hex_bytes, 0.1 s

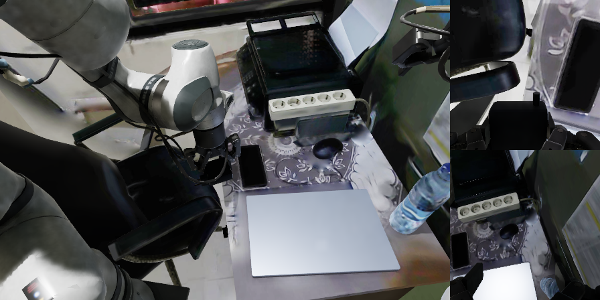R 306 305 406, 7 87 50, 98 2 -18, 89. L -79 622 475, 3 100 -8, 95 -1 31, 65. Camera 712, -7 75 66, 100 9 0

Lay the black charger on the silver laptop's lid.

80080080080080080000079885B80D8097FF8338E2
